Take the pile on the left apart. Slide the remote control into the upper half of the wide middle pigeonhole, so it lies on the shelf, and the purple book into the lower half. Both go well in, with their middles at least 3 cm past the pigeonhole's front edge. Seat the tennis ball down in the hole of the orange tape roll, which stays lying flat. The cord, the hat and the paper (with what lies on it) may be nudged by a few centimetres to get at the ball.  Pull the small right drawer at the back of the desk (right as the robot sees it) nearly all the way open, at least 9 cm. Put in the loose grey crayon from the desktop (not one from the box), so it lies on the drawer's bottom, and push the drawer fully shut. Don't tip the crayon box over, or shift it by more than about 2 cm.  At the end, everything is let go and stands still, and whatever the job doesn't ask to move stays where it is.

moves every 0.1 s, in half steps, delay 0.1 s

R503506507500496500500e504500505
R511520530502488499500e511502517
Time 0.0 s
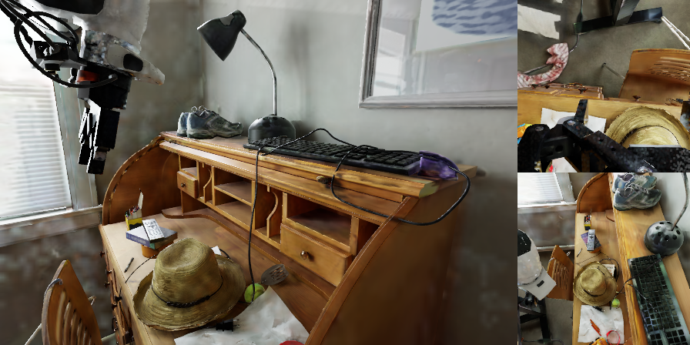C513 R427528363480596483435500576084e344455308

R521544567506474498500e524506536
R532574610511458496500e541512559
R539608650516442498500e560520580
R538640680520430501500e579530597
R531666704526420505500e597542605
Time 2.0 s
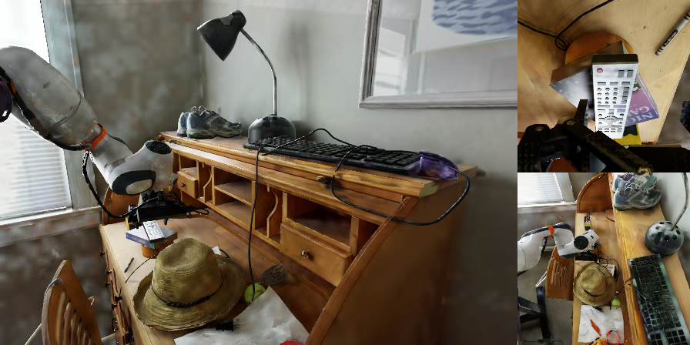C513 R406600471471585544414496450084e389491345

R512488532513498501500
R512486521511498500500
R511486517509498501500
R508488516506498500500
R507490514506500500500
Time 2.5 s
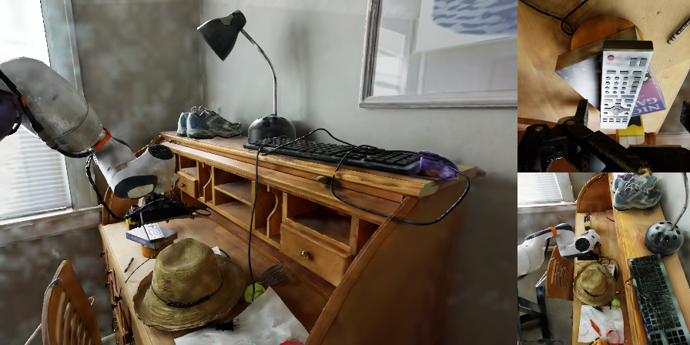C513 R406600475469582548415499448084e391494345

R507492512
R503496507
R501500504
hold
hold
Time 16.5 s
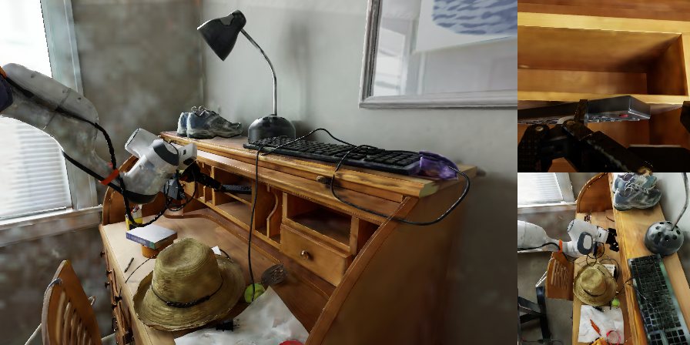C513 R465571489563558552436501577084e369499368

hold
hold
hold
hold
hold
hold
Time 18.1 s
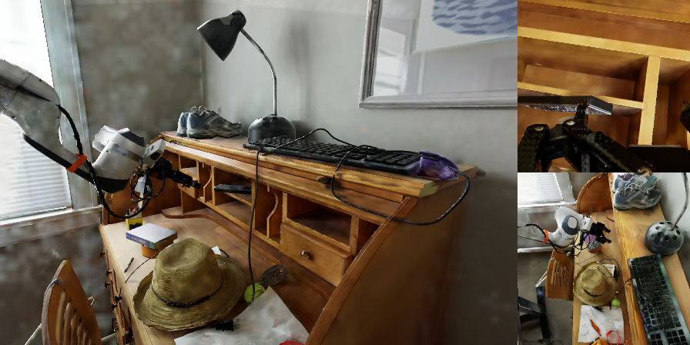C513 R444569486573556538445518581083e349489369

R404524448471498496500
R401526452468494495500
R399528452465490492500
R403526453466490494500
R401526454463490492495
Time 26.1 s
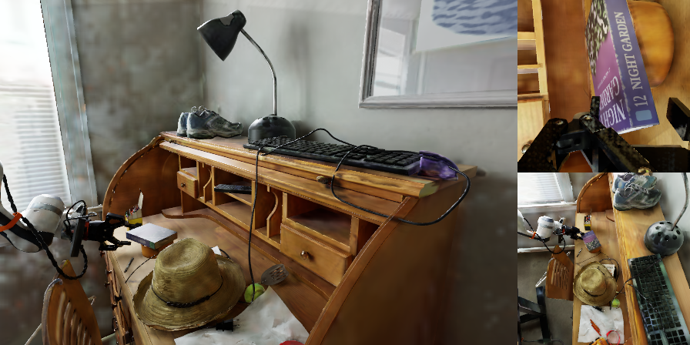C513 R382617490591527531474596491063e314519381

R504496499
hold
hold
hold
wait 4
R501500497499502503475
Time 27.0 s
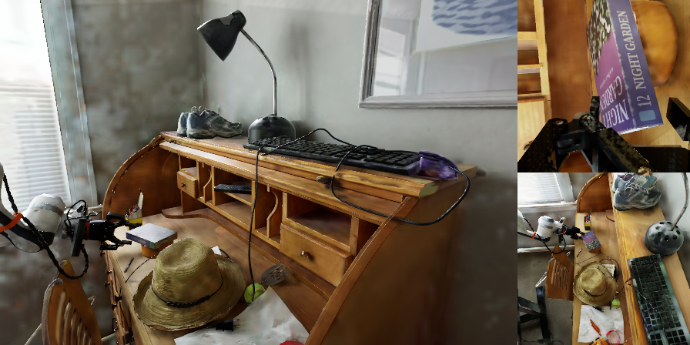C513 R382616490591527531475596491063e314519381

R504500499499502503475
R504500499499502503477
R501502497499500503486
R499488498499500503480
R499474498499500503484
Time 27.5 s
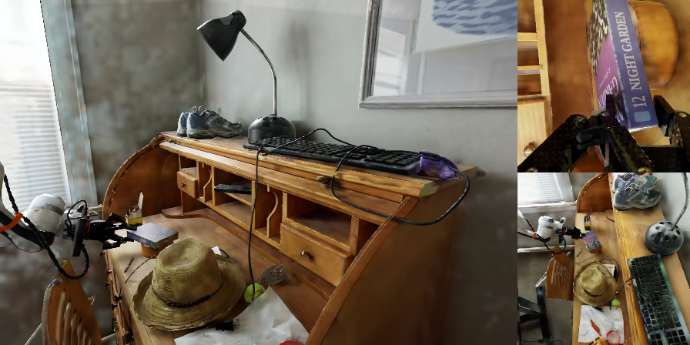C513 R383616490591527531475596491037e315518381

R499452498500500500477
R499436496499500496479
R504414488501500491481
R508396480501500487484
R535396463502500482485
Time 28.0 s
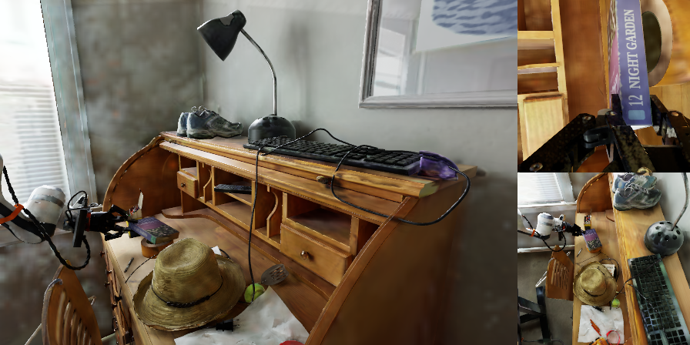C513 R384607492591525532476597493027e315513380

R562398449503500480485
R578418441504500482490
R585436436505500485490
R573454443504498488490
R568460447503498490490
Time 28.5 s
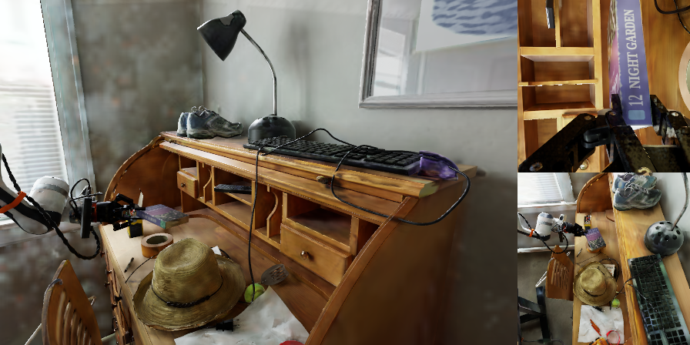C513 R397593486594515532486599495027e316505377

R567462451504496492490
R561464458504496494490
R566466458504496494490
R572468458504498494490
R567472462504498494490
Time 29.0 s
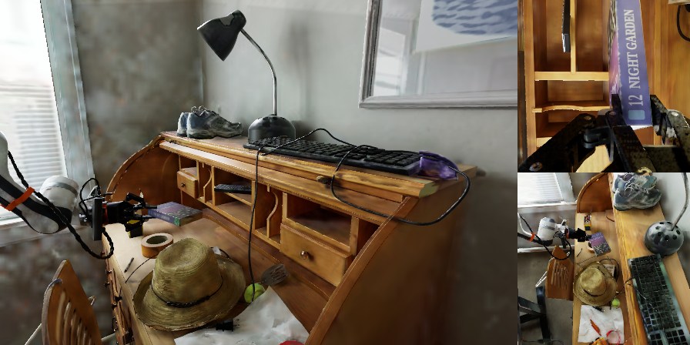C513 R410588478594509533492600496027e319501376

R574476464504498494490
R578480464505496496490
R576482469505496496490
R581482472503498497490
R585482475503498497490
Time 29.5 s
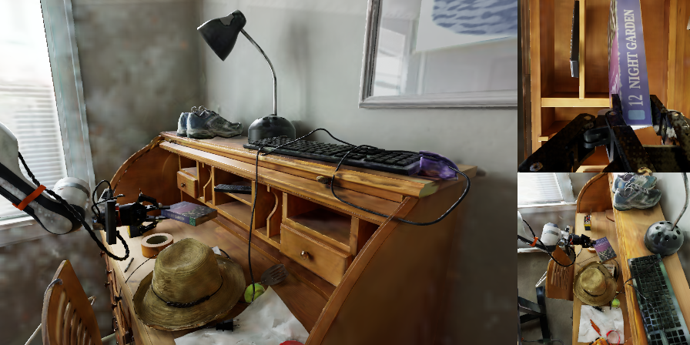C513 R425586471594505534496600497027e322500376

R578484479505498496490
R581486495505496496490
R586490508503496497490
R581492521
R584492541502496495490
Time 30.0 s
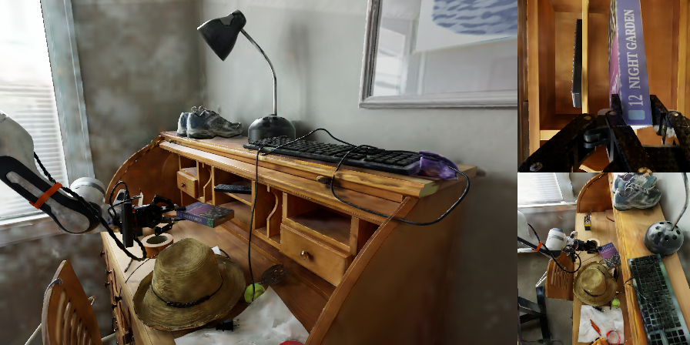C513 R440585467594504534496600498027e329500377

R585494556502496495490
R574498560502496495490
R573504569500494494490
R569506570498494494490
R556508564498496494490
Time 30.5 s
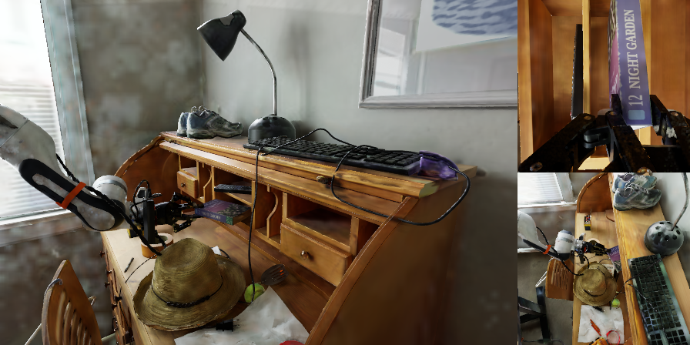C513 R454584471594504533496600500027e337506380

R551508562499496496490
R543510557
R537510554
R533508549
R524508542
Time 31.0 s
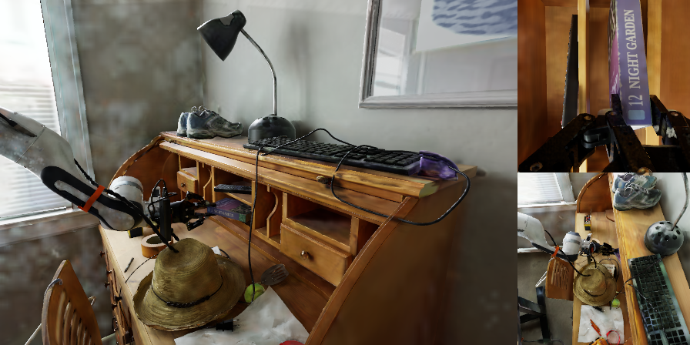C513 R463585477594503535497600500027e345512382

R520510537
R517510534
R515512535
R516512532
R516512532
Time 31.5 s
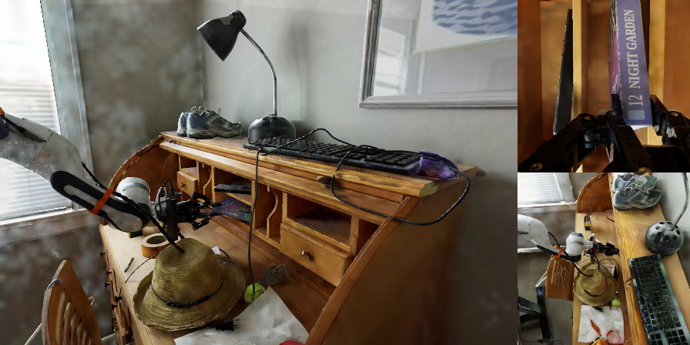C513 R467586480594503535497600500027e349516382

R514510531
R508508527
R505506524
R502506523
R500504522
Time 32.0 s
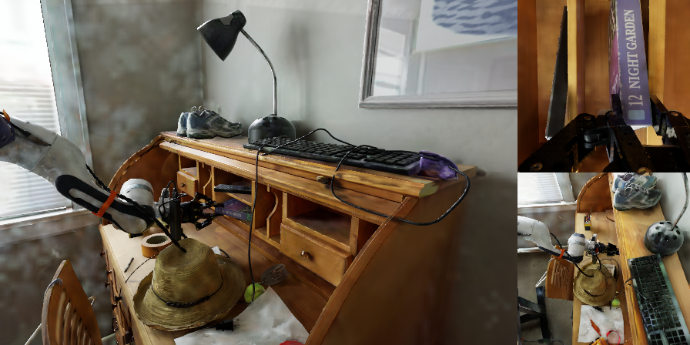C513 R468587482594502535498600500027e351519382

R501504519
R500504517
R502504512
R502502506
hold
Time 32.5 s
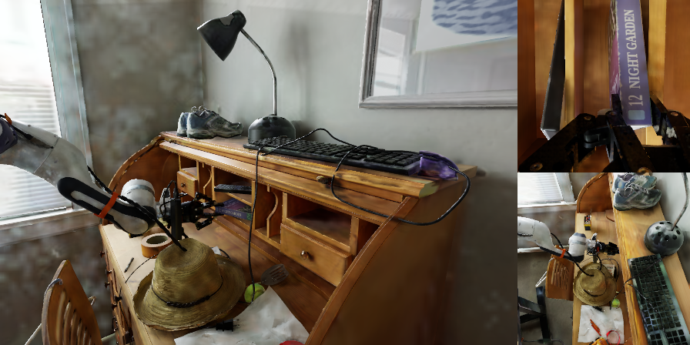C513 R468587484594502535498600499027e351521383

hold
hold
hold
hold
R497498497500500500528
R496498495500500500528
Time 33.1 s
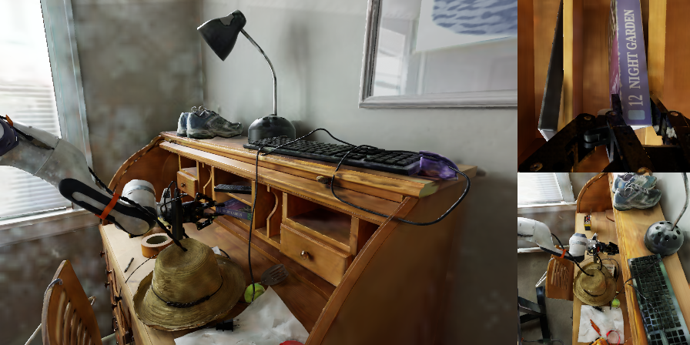C513 R469588484594502535498600499027e352522383

R496498495500500500528
R496498495500500500519
R470498483500500500511
R446496471
R423492454501502502500
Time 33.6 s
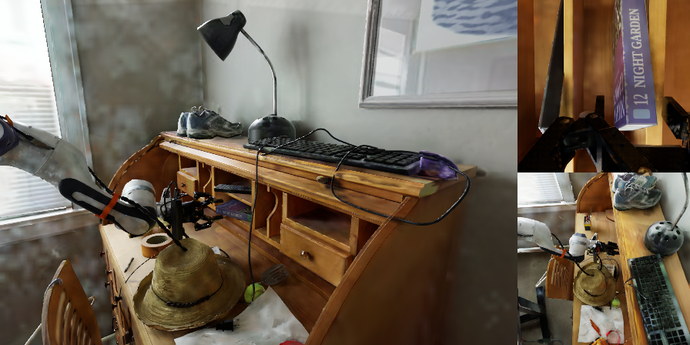C513 R468588485593502536498600499055e351521383

R407486439503504503500
R411484433504504505500
R429480420509508518500
R450476407514514531500
R472472402519520540500
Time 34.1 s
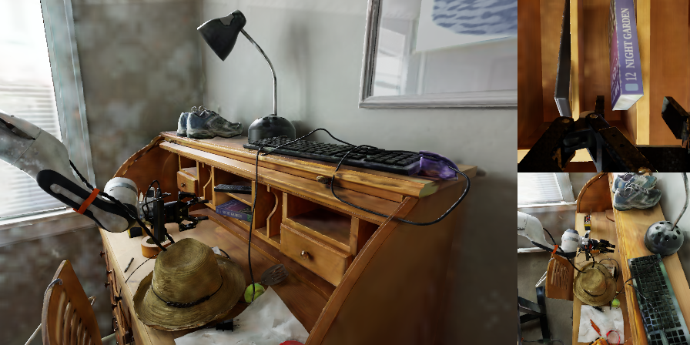C513 R455587480594505534495600501055e342512382

R482476400520522548500
R481482404521522552500
R478488408522522554500
R479492410520522554500
R478494412518522555500
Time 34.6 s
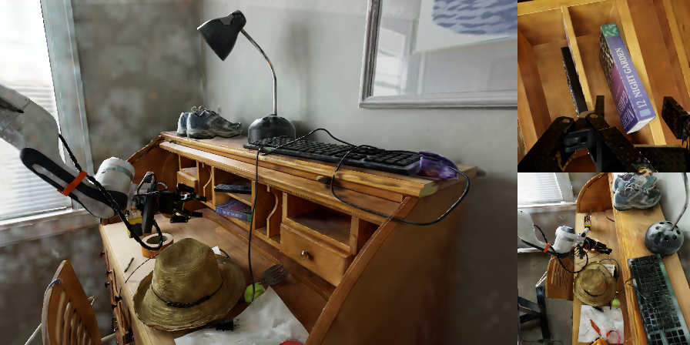C513 R455580468594525524471594516055e343496374

R477492415518522553495
R475492417518520553495
R474492418518520553495
R471494417520520552500
R478494412519520551500
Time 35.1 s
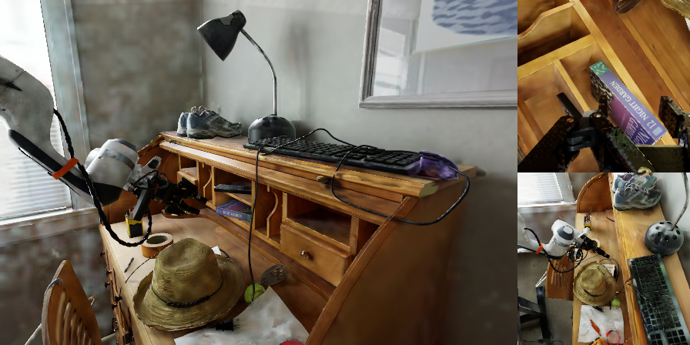C513 R456577457586549517448579533050e349483364

R483496408519520551500
R494500400518522547500
R504502396517522545500
R499508411513518536500
R502510414513518534500
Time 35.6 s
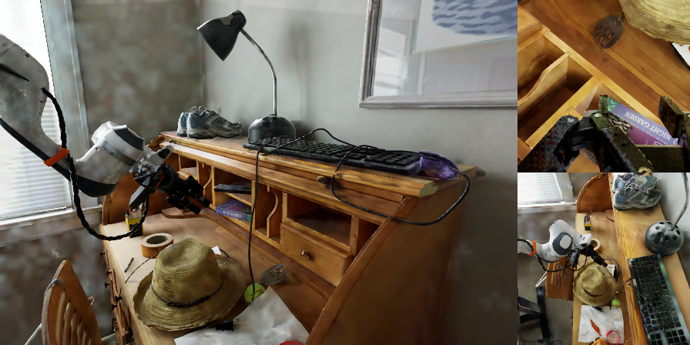C513 R460573443572568513436558551050e356474352

R504514413512518532500
R502514420511518530500
R508512414513518529500
R511512410514520531500
R509512416513518529500
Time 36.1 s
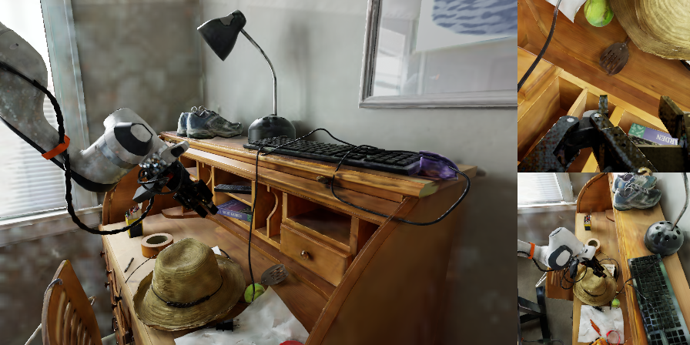C513 R468572429561578511435542564050e361471344

R511510415514518531500
R511510415514520531500
R507510421513518529500
R508510420511518530500
R510512417511518530500
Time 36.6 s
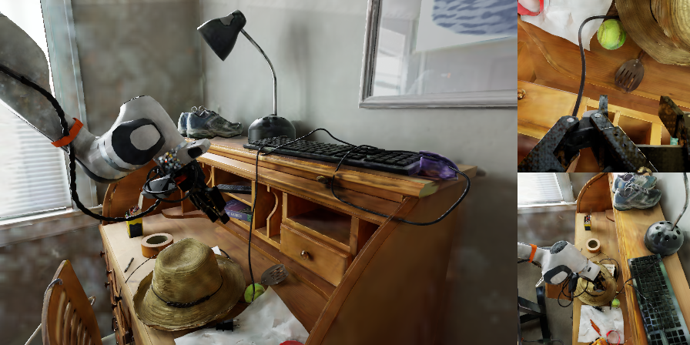C513 R477571415550586512439524576050e365469338

R505512423511516528500
R515510426509512524500
R523508430510510520500
R523506440508508516500
R534504447510504509500
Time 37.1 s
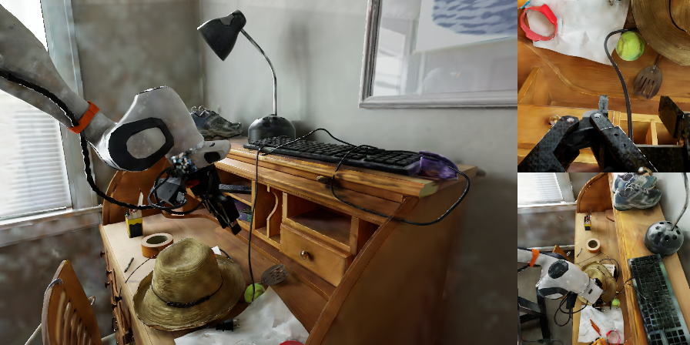C513 R486570400541590516445510583050e369468332

R542504452510500505500
R540506459510498503500
R552506461511498500500
R561510462512496498500
R559514469511496496500
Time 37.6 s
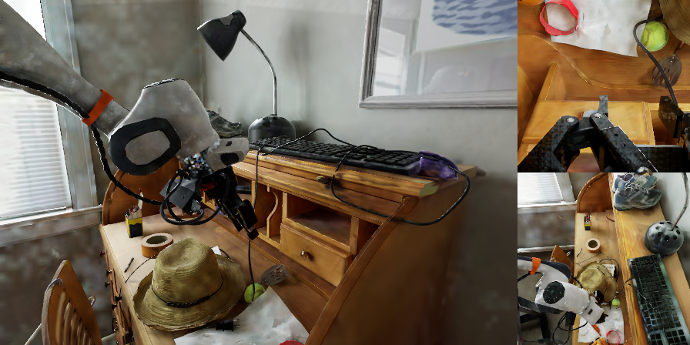C513 R496567390541588522445504583050e373468328

R570526480512496493500
R578536492514496493500
R574542504512496493500
R572552520512494491500
R563556532510496492500
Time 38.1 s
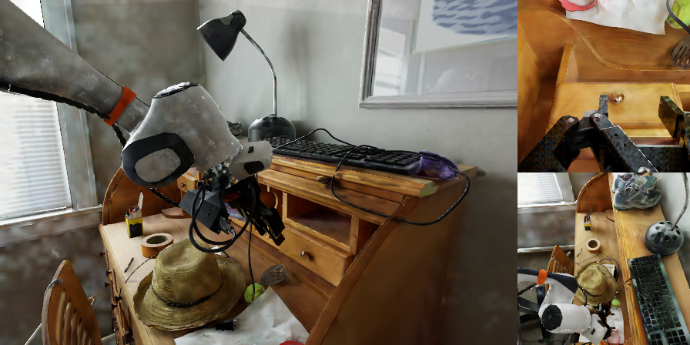C513 R509567384546583530443502582050e380472326

R554556542510496492500
R545552541509496495500
R534544534507496497500
R528538530506498498500
R522534526
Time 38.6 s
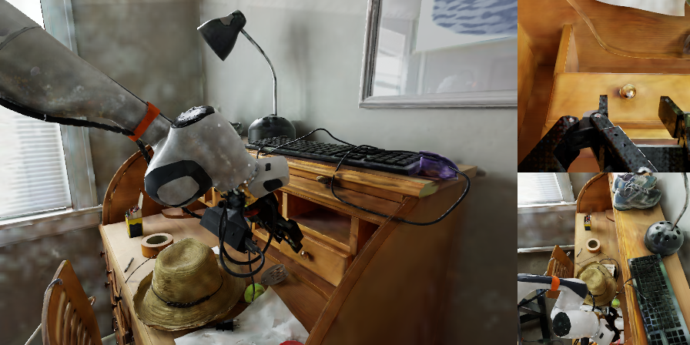C513 R519572387550579535441502581050e388479327

R516532526504498500500
R514534527504498500500
R514534525506498500500
R513534523
R510534522504498500500
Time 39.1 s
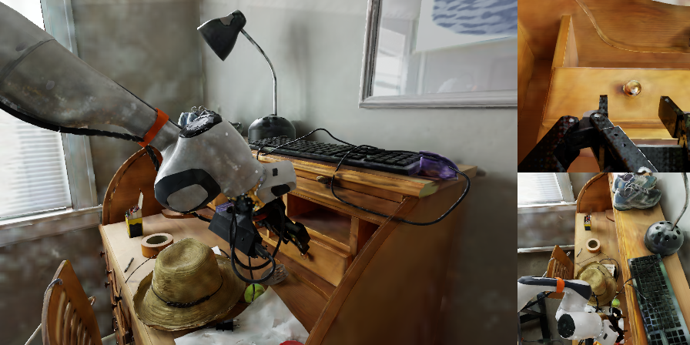C513 R522574389552577537441501581050e391483327

R507530519
R503528518
R497524516
R495524515
R493522515
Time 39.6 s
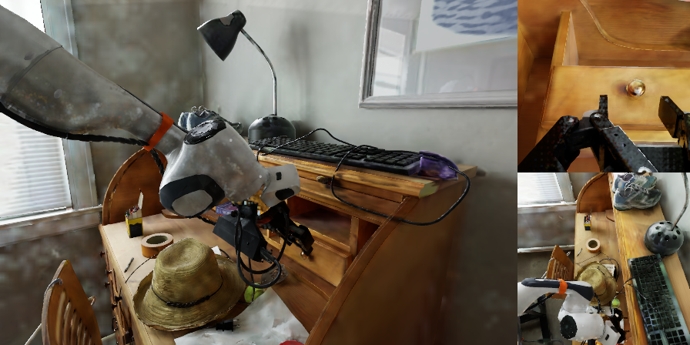C513 R524575390552577537441501581050e393485327

R493524515
R494520513
R498514507
R501506502
hold
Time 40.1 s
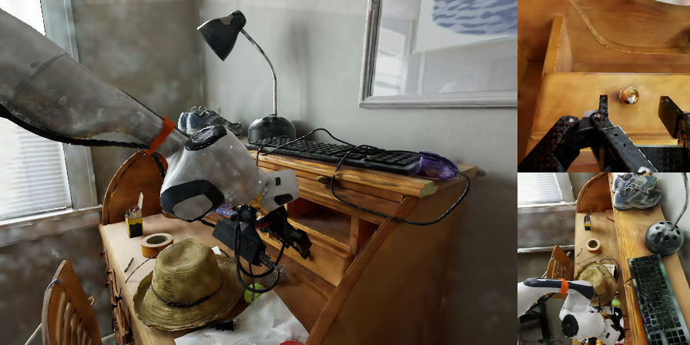C513 R523578392551577538440500580050e394486328

hold
hold
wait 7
R505514507
R512526515
R519538523500500500495
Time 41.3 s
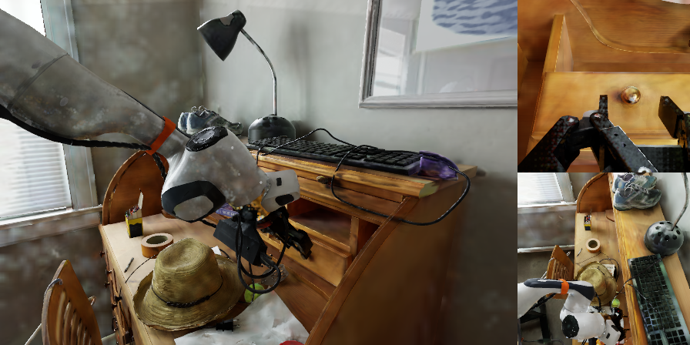C513 R524579392551577538440500580050e395487328

R528544528500500500495
R526536524499500498488
R523526521499500498492
R518514515499500498468
R517506511499500496474
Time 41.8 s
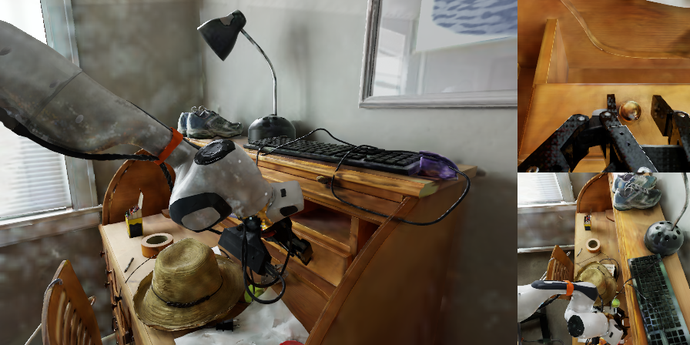C513 R526584395550577539440499580035e397491329

R514502508499500496476
R509502507497500497486
R509502507497500497488
R509502507497500497488
R492502495497500497488
R474502482
R451502465
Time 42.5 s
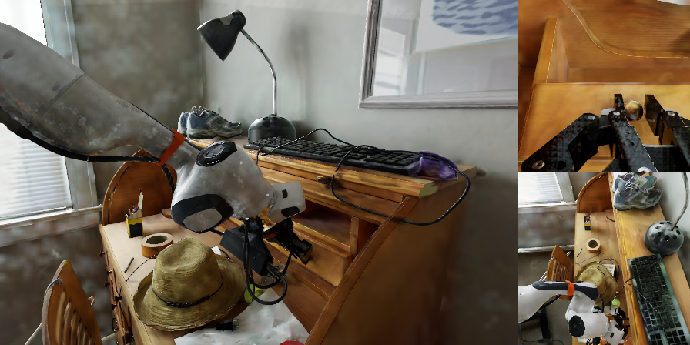C513 R526585395551577539440499580022e398492329

R430502449
R427502446
R421502442
R424502445
R427502448
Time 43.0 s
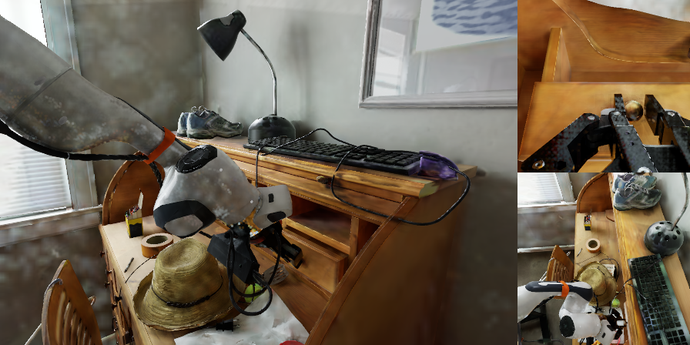C513 R520585390553575540440499580022e396487325

R433502452
R442502458
R448502464
R453502466
R456502469
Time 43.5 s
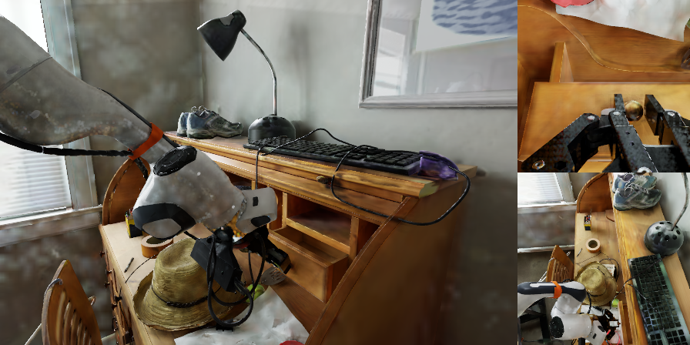C513 R514585385552576539440499580022e393482320

R459500470
R459500470
R462500472
R466500477
R471500479
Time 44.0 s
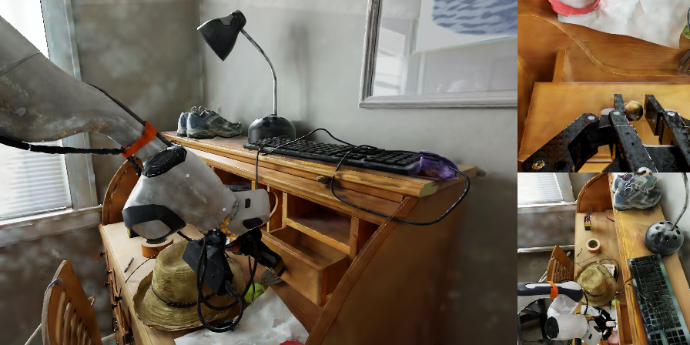C513 R510585383552576539440499580022e392480318

R474500482
R477500483
R477500485
R477500485
R480500486
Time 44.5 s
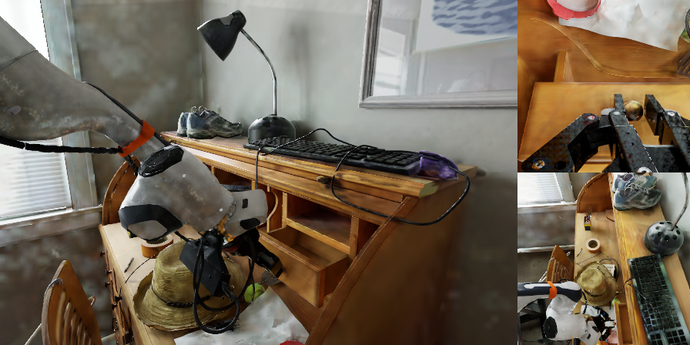C513 R509585382552576539440500580022e391479318

R486500490
R492500495
hold
hold
R503500503
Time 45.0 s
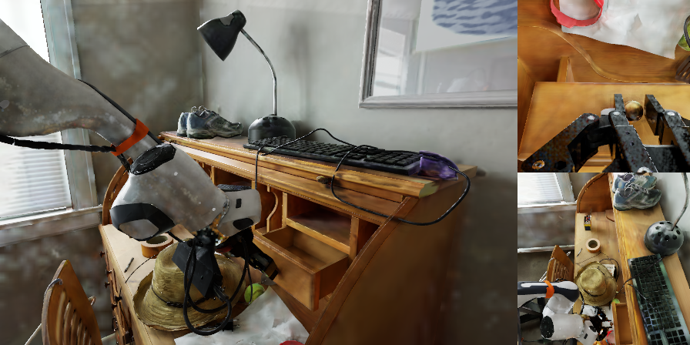C513 R507585380551577538440501580022e389478317

R504500505
R504500505
R504500505
R504500505
R504500505
R504500505
R504500505
R503498503502500499516
R501498504502500499516
R501498504502500499516
R504498499503502501508
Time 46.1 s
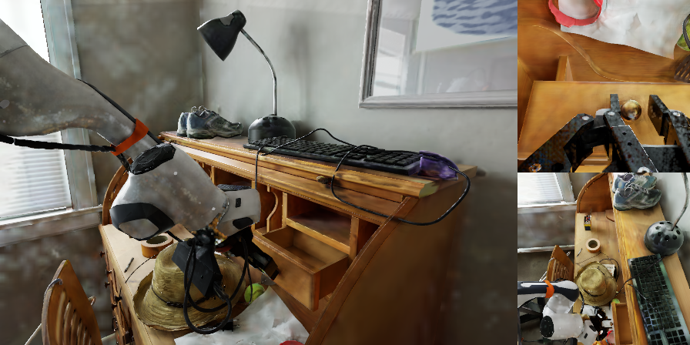C513 R506584381551577538440501580034e389477317

R489480483498504505500
R476458470495508510500
R446450482487502518500
R418446499480496527500
R415454506481494524500
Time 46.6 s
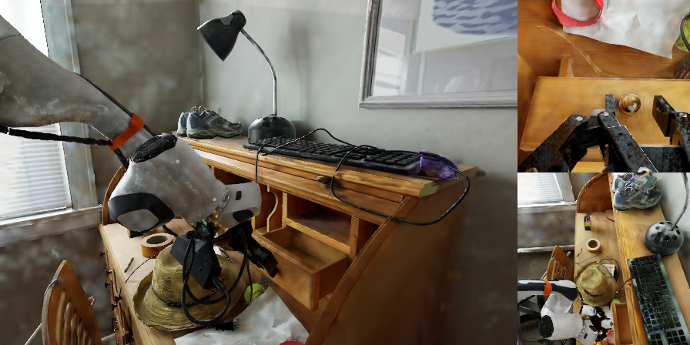C513 R504581380548580536439501579039e385475319

R408470517479490525500
R406486522476486526500
R421500517478488525500
R422502521477488524500
R422500525477486524500
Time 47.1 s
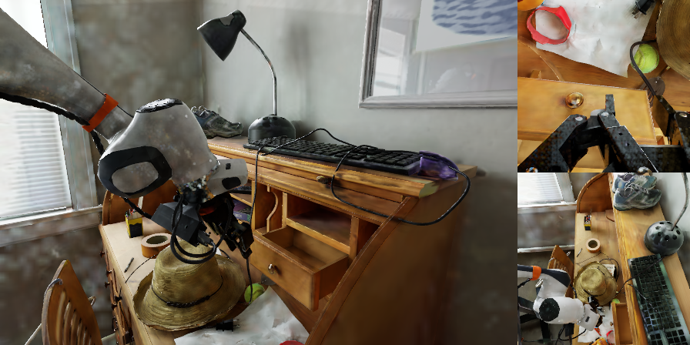C513 R490577387533589530430502571039e375468323

R430498524479486523500
R430494530480486520500
R429494533481484518500
R433494532482486515500
R430496535484486515495
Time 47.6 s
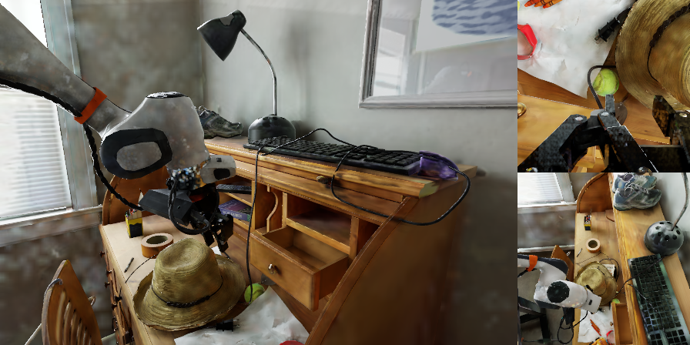C513 R475578395519596523421501561039e372467325

R427496538487484511495
R430496537489486511500
R426498536492486507500
R423500535495484504500
R424502531496484501500
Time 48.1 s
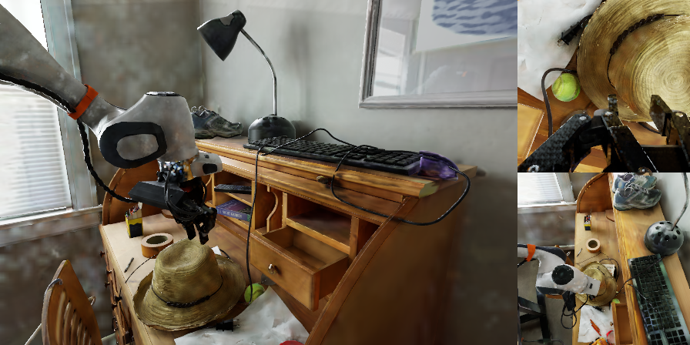C513 R462578405511597521414499551033e369466327

R419504528498484501500
R417504529499482498500
R422504527501484497500
R419504530503484497500
R418504533503484497500
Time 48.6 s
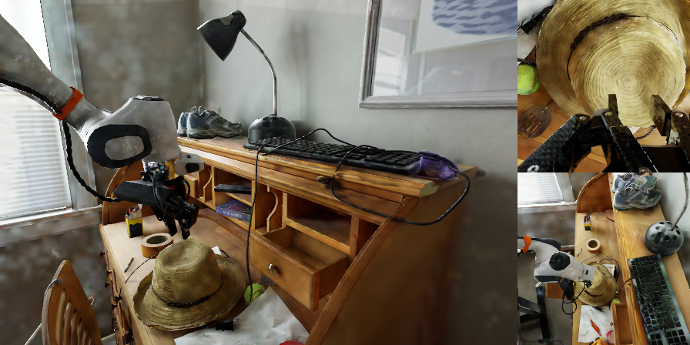C513 R448580414507597522408498539033e366465328

R422502531504486499500
R421502534504484499500
R422502536506484498500
R425502532506484498500
R423504533506484498500
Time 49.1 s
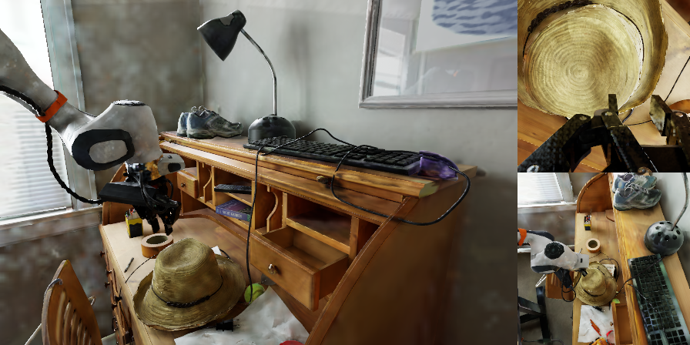C513 R433582423505597525404498528033e362464329

R422504536506484498500
R427504534506486498500
R423504535506486498500
R422504536506484498500
R427504534504484499500
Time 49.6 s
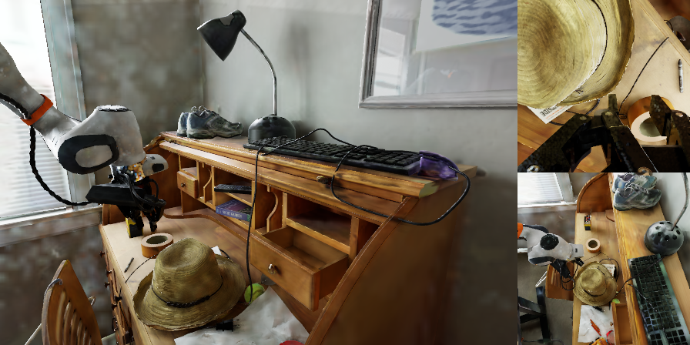C513 R419584432503596529401498516033e359463330

R426504536504484499500
R425506539506484498500
R429508539506486498500
R432524540506484498500
R434538542506484500500
